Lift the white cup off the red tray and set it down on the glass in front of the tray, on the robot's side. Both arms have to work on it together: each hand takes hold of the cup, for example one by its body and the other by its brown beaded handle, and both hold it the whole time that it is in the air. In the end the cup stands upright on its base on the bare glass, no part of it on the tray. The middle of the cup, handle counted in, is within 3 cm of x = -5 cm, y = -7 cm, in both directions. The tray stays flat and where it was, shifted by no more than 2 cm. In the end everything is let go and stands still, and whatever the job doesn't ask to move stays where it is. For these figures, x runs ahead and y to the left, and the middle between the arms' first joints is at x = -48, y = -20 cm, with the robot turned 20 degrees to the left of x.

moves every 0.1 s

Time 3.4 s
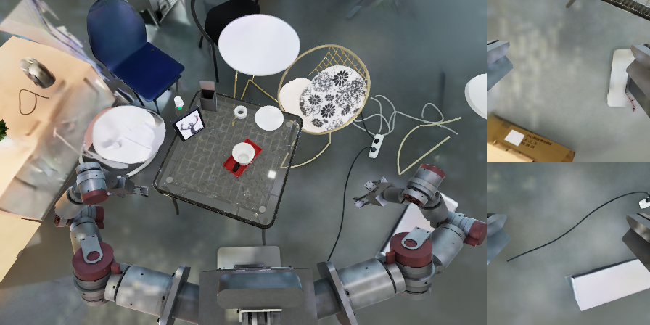C569 R619776327501595530575479563082e665732291 L383774323501600503600499500082e344728295

R496499502 L503500501501500500500
R494499503500501501500 L505499503502500500500
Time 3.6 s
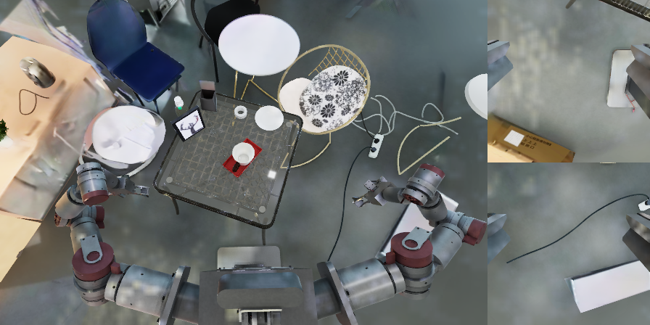C569 R618776328500595531575479563082e664732292 L383774324501600504600499500082e344728296

R484498508501501503500e496496511 L514498506504502499500e494488501
R478498511501501504500e493495516 L520497508505503498500e494485502
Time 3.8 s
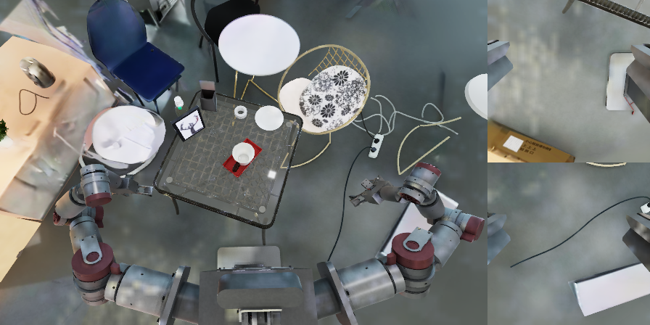C569 R614775330499595531576481562082e662732295 L387773325502600507600498497082e345726297

R468495517502501505500 L526496512508504498500
R460495521503502506500 L534496515510505497500
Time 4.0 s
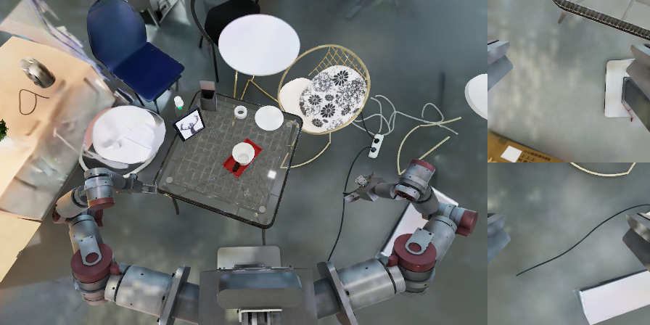C569 R606774334495594533578483561082e657732300 L393773328503599513600497494082e346725299

R451494525504501508500 L543496517511506496500
R445494527504501509500e468503527 L547496518512507496500e518498515
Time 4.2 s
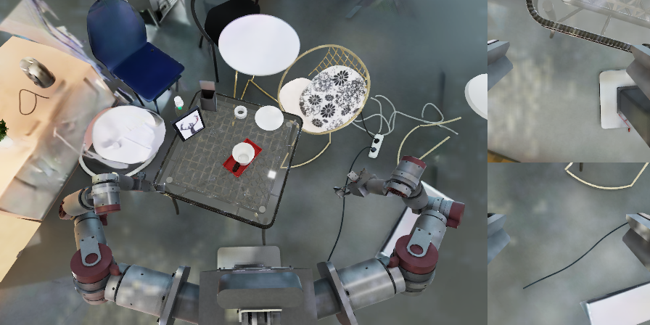C569 R596773339490593536579486560082e650734305 L403772331507598521599495489082e350726302

R439496530504502509500e465504526 L553497520514508496500e522500516
R436497533504502510500 L555498522515508496500
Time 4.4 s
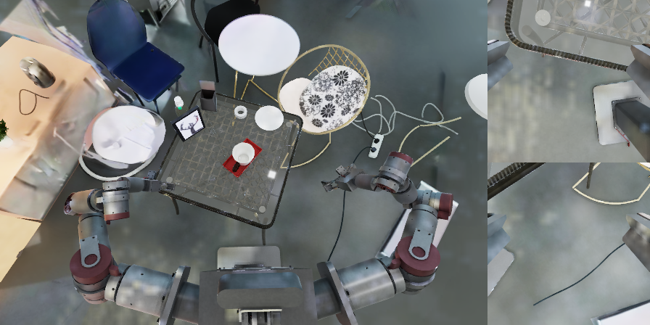C569 R583772345484591539581490558082e643735310 L414771336511595531598494483082e355726305

R432500534504502511500 L559501522515509495500
R430502534504502511500 L561504522515509495500
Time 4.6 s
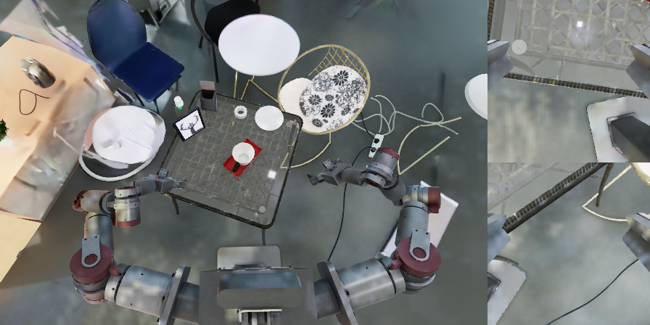C569 R568772353477588542582495556082e635737313 L426771341516590541597493476082e361729307

R429506534504502511500 L562508522515509496500
R429508534505502511500e454523499 L562510522515509496500e531526497
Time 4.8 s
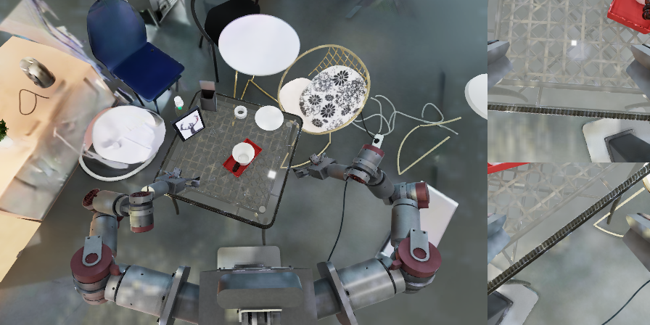C569 R553773360470584546583500555082e627740314 L439772347522584550595494468082e367733308

R432512532504502510500e454526493 L560513521515508495500e526529491
R433516528503502511500 L558517519514508495500
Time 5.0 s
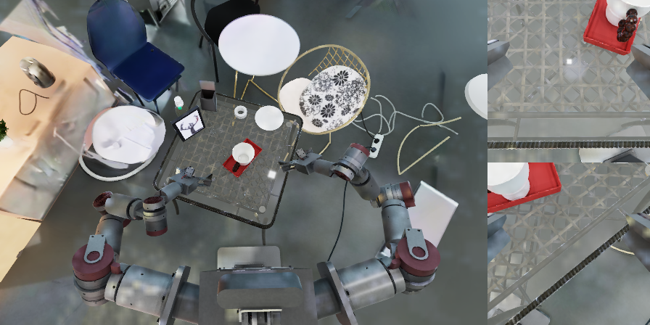C569 R539774368464579549584505554082e618744313 L453775351528577557592494462082e373738307

R438516527503502510500 L552518518513507496500
R443517526503502508500 L548518518512507497500
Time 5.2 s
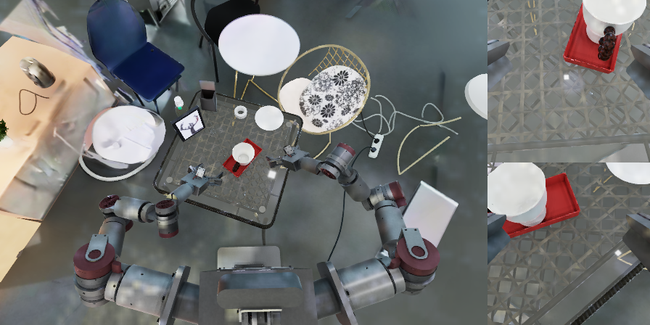C569 R526777374459575552584509553082e611747312 L464778355534570563590496456082e376742305

R450516523502502507500e466514489 L542517516511506497500
R455515520502501507500e468513487 L537515514510505497500e512517488
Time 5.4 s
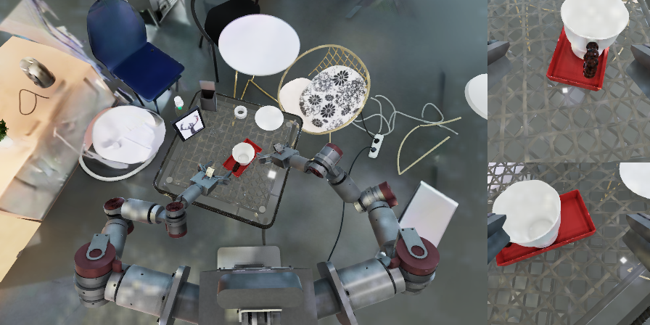C569 R516779379456572554584513552082e605749310 L473781359538564567588497452082e378745303

R463515515501501506500 L529513511508504498500e510514489
R471513513501501505500 L524512509506504499500
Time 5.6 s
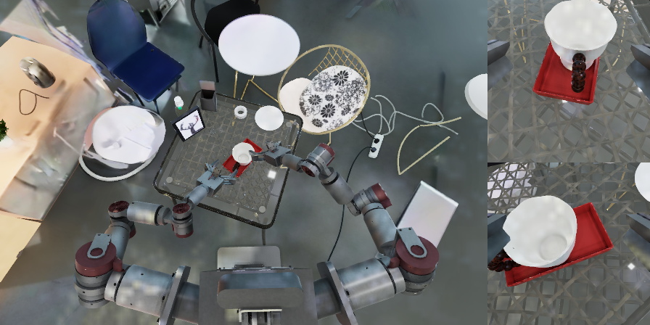C569 R508781382453569555584516552082e600751308 L479783361541560569586499449082e381747302

R482509508501501503500 L515508507504502499500
R489507504 L508505505503501499500
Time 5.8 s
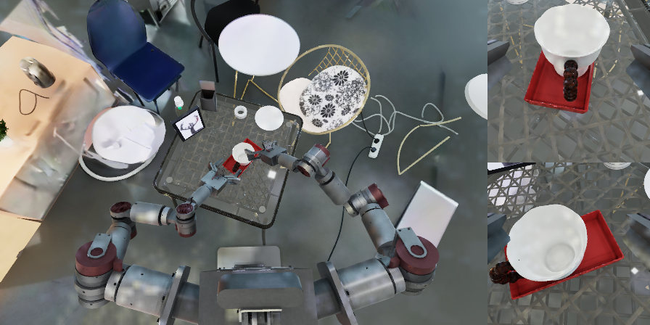C569 R504782383452567556584517552082e598751307 L482784362543557570585500448082e382748301

R496505502e492503495 L502503503
R501503500e495504495 L498502502
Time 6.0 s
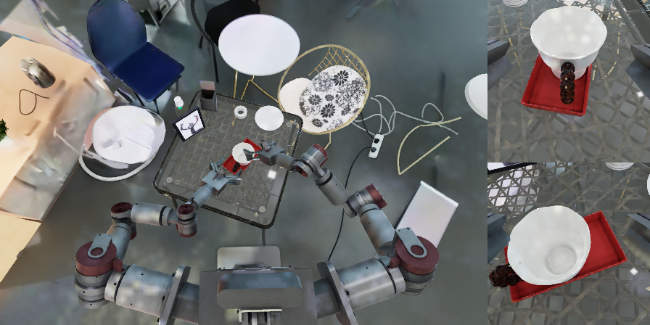C569 R503783384452567556584517552082e597751307 L483784362544557570585500447082e382748301

R502503499 L497502502
R503504500 L497502502
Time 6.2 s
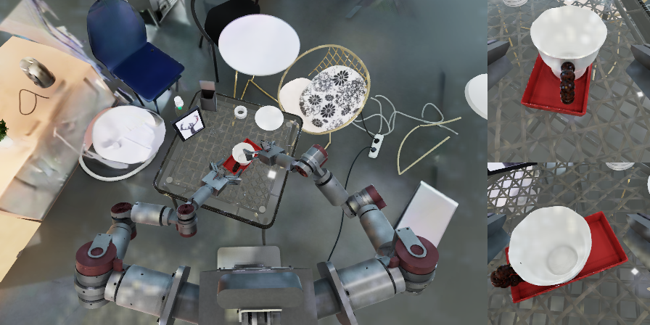C569 R503783384451567556584517552082e596752306 L483784362544557570585500447082e382748301

R503503500 L498501501
R503503500
R502502500
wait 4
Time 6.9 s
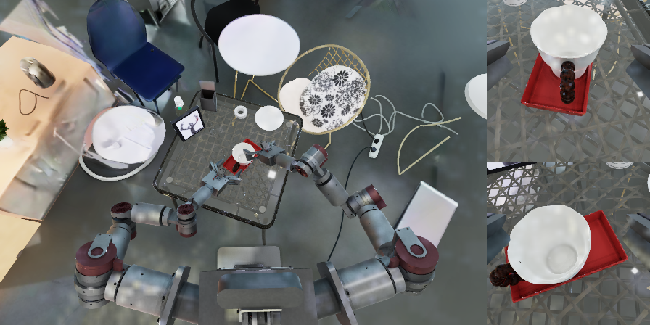C569 R503783384452567556584517552082e596752306 L483785362544557570585500447082e382748301

R500504501500500501490 L500503501500500500492
R501507502500500501490 L500506501500499500492
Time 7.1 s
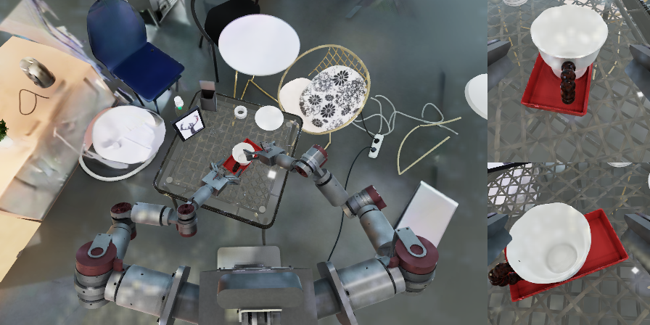C569 R503784384452567556584517552077e596752306 L483785363543557570585500448078e382749300

R502513504500500500483 L499513501500499501486
R502517506500500500489 L500518501500499501491
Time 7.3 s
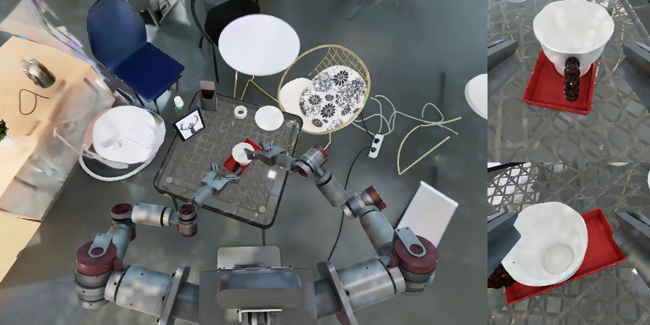C569 R504787385451567556584518552067e597753305 L482788363542557571586501449070e382749300

R501521507499501500483 L500522502500499500486
R501523507499501500489e496507491 L501523502499499500491
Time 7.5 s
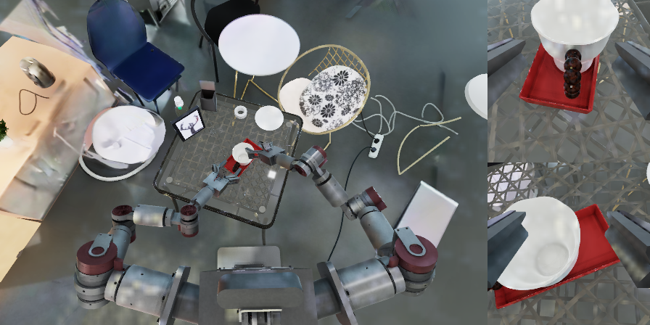C569 R505791387452568556584518551057e597754304 L482793364541557571586500449062e382751298

R500521506500500500483e496507491 L501522503499499500486
R499521504500500500489 L502519503500500500491
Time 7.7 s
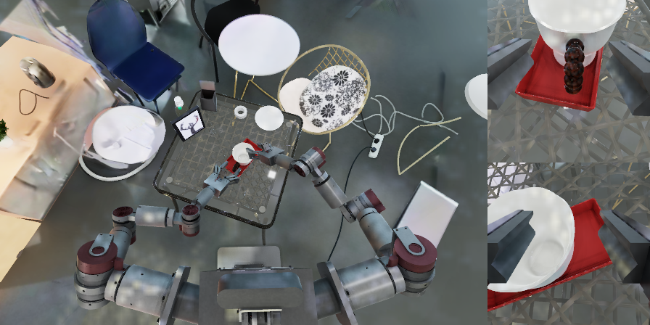C569 R505796388452568556584518551047e596755302 L483797365541557571587500450054e382752297

R498517504500500500483 L502517503500500501486
R497514504500500500489 L502515503500500501491
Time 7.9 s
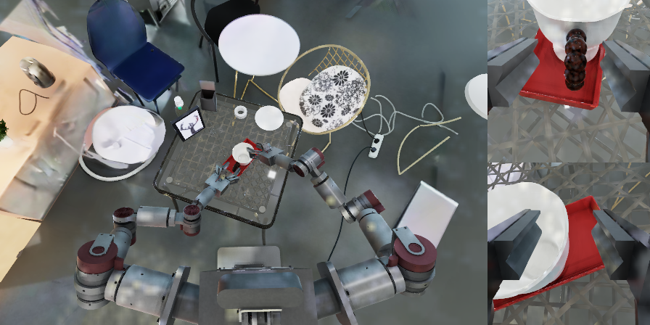C569 R504799390452567556585518550038e596755302 L483800366541558571587501450046e383752297

R497512503500500500493 L503512503500500500494
R498511502 L502511503
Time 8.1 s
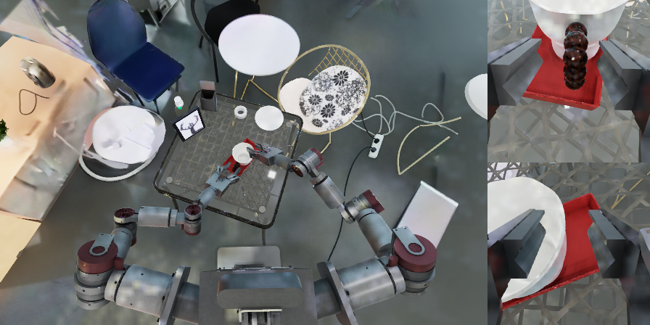C569 R504801391452567557585518550034e596755302 L483803366541558571587500450044e383753296

R498508501 L501508501
R499505501 L501505501
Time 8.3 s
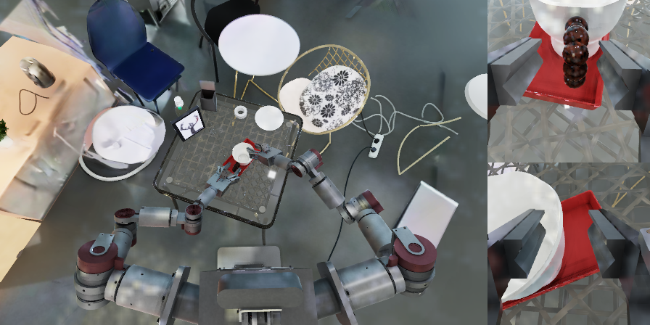C569 R504803391453567557585518550034e595756301 L483804367541558571587501450044e383753296

R499502500 L501502501
hold
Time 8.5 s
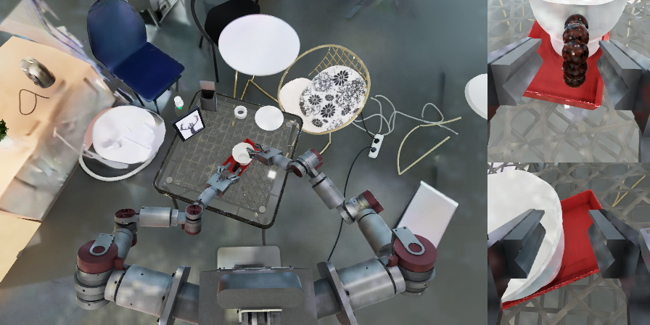C569 R504803391452567556585518550034e595756301 L484805367541558571587500450044e384753296

hold
hold
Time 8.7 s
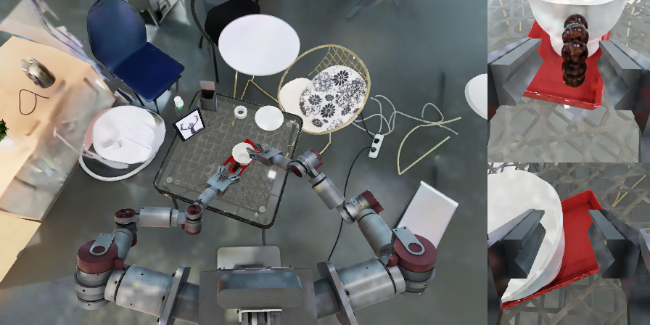C569 R504803391452567556585518550034e595756301 L484805367541558571587500450044e384753296

R498500499500500500487 L499501500500500500487
R496500498500500500487 L499500500500500500487
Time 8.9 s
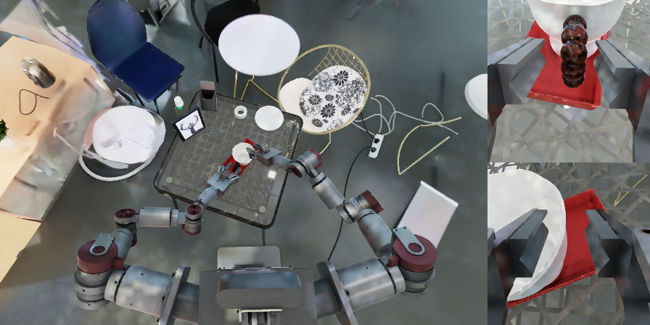C569 R503803390452568556584518551026e595756301 L484805367541558571587500450035e384753296

R497500499500500500470 L499500500500500500462
R499500500500500500477 L499500500500500500469
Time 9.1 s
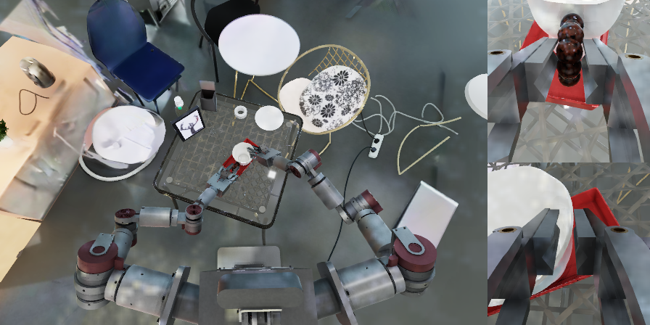C569 R503803390452568556584518550010e595756301 L484805367541557571587500450019e384753296

R500500500500500500489 L500500500500500500482
R500500500500500500490 L500500500500500500483
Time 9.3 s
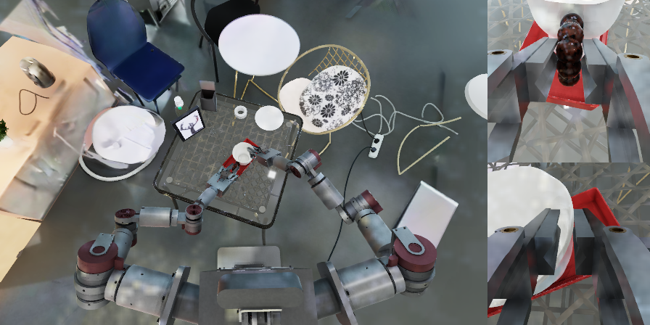C569 R503803390452568556585518550010e595756301 L484804367541557571586500450018e384753296

R500500500500500500490 L500500500500500500483
R500500500500499500490 L500500500500500500483
R500497500 L500497500
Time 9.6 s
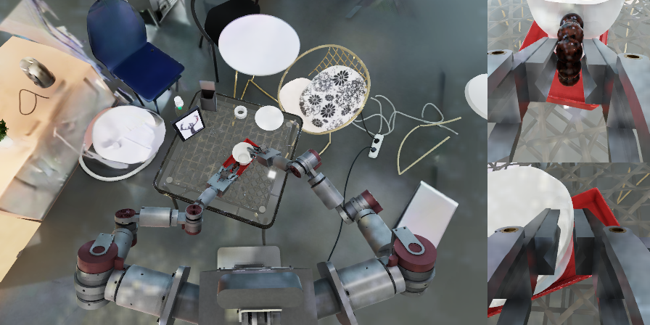C569 R502803390452568556584518551010e595756301 L484804366541558571587500450018e384753296

R501495500 L500494500
R500489500 L500489500
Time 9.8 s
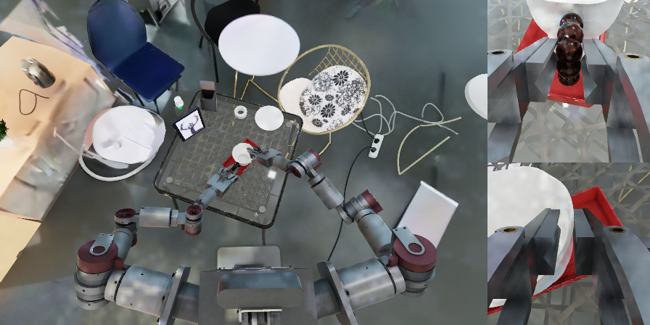C569 R502803389452568555584518551010e595755301 L484804366541558570587500450018e384753296

R499483500 L500485500
R499481500 L500482501
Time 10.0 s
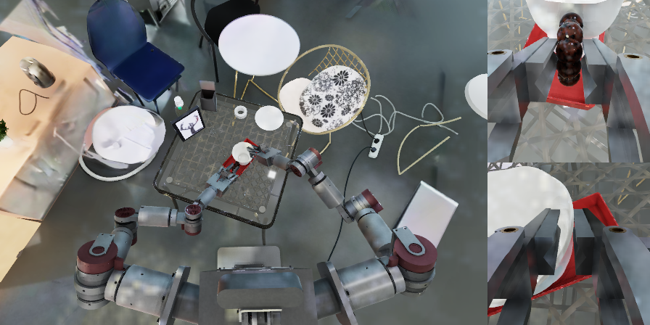C569 R502799389452568555584518551010e594755302 L484801366541558570586500450018e384752297

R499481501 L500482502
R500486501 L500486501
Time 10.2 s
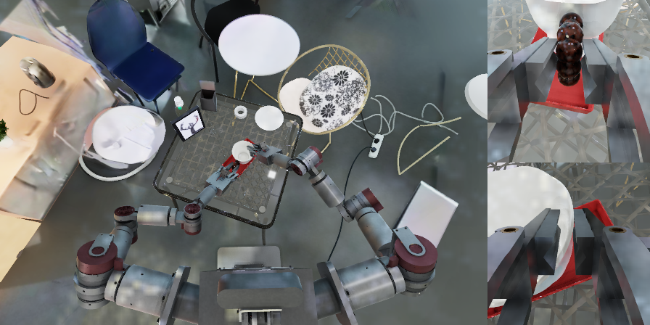C569 R502796389452568556584517551008e594754303 L484797366541558570586500450018e384751298

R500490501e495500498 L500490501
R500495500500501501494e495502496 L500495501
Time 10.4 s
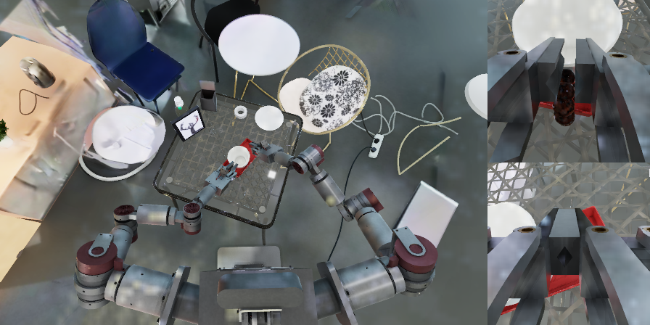C569 R503793390452567556584517551000e594754303 L483796366541558571587500450004e384751299

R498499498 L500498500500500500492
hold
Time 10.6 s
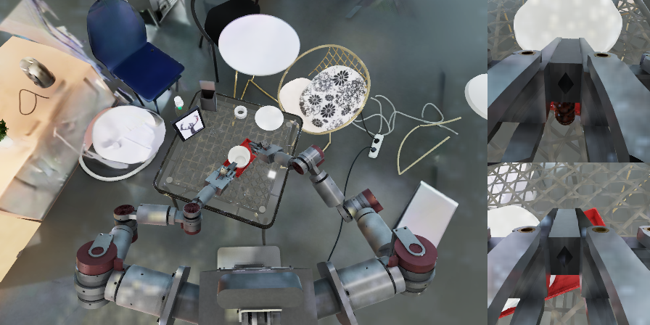C569 R503793390452567556584518551000e593754303 L484795366541558571587500450000e384751299

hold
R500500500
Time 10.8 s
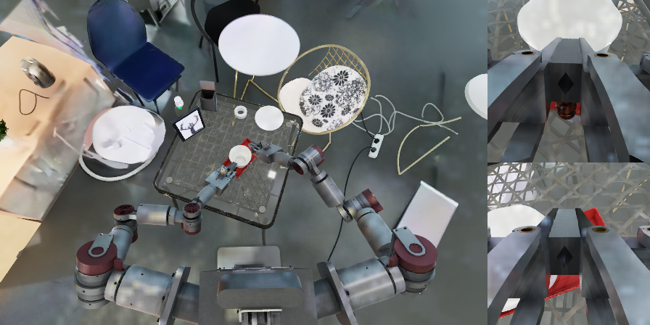C569 R503793390452567556584518551000e593754303 L484795366541558571587500450000e384750299

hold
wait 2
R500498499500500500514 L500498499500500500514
